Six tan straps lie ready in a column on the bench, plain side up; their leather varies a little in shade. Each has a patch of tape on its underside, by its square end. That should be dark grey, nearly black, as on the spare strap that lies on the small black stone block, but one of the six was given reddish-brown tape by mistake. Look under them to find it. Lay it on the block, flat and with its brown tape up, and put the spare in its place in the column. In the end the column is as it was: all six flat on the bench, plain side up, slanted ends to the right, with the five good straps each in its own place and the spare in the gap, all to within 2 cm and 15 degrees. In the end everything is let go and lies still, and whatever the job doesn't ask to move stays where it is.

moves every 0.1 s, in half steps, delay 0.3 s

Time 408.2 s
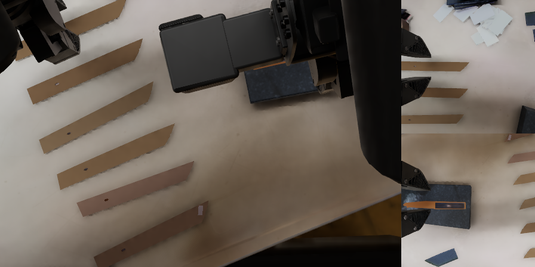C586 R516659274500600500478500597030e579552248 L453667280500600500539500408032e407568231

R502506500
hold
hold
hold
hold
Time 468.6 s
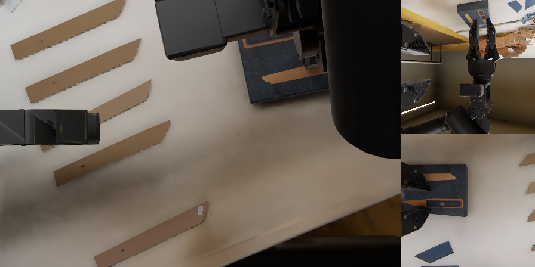C586 R514668280500600500480500598028e576565246 L469633254600500502500400500040e386570205

R500504500
R500504500500500500482
R500502500500502500482
R500504500500500500486
R502498500500502500494
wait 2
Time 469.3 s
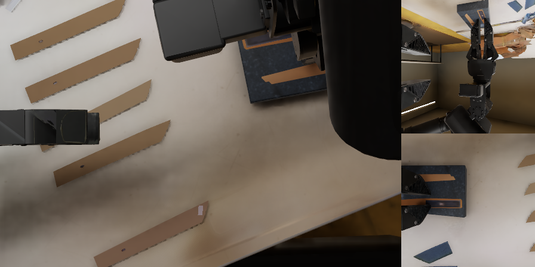C586 R513668280500600500479500598016e576565246 L469633254600500502500400500040e386570205

hold
R502490502500500500506
R500482502
R498464504509492511500
R496452504518482522500
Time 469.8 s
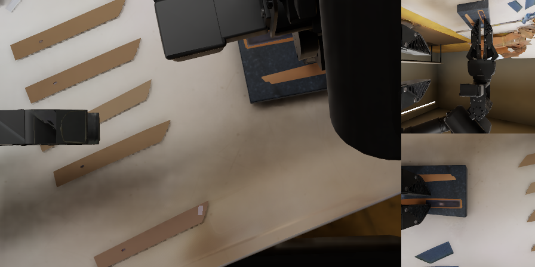C586 R514668280500600500480500598015e578565245 L469633254600500502500400500040e386570205

R498450502520480524500
R494452495520480524500
R493454493520480526500
R493458491520480526500
R493464489520480524500
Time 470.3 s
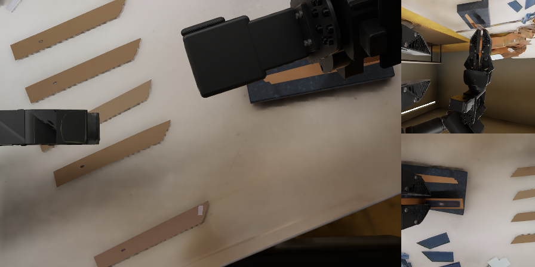C586 R512659279485598511469485594015e590562242 L469633254600500502500400500040e386570205

R491466485520480524500
R492468483520480524500
R492474481518480524500
R490478479518480524500
R488480479518480522500
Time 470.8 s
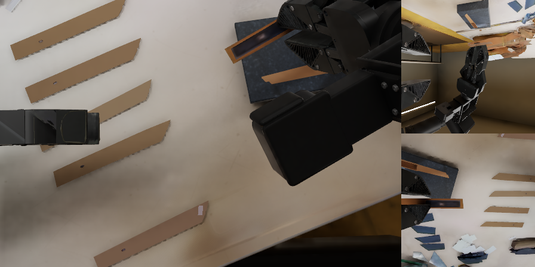C586 R508648278459588524459458581015e608559232 L469633254600500502500400500040e386570205

R486482477516480522500
R486484479518482524500
R490488483518482524500
R488490479516480522500
R488490483518482522500
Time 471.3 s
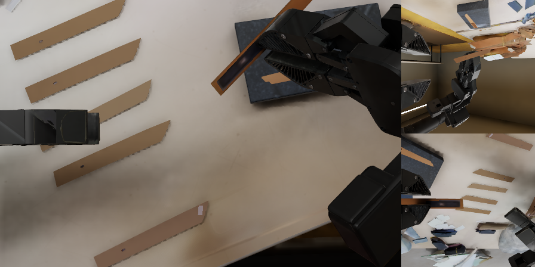C586 R503640273435570528457435563015e617559223 L469633254600500502500400500040e386570205

R486492483518482524500e501522490
R486496483518480524500
R485494487518482522500
R481494486520480522500 L508500501
R479496486520480524500 L516500500
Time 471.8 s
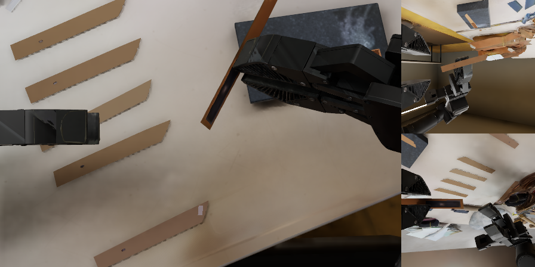C586 R498635268416548525465416542015e619562220 L469633254600500502500400500040e386570205

R481502486518480522500 L524498498
R481502486518480522500 L526498498
R481502490518480524500 L528498499
R481504492518480522500 L530498499
R482504494518480522500 L534496499
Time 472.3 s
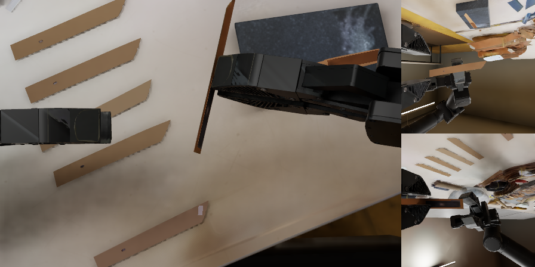C586 R493632264404523515480404519015e614568224 L472633254600501502501400500040e387570205

R482504496520480524500 L536496499
R486506501511488511500 L534496499
R490508501 L530498499
R494502501 L524498498
R494500501 L520498498
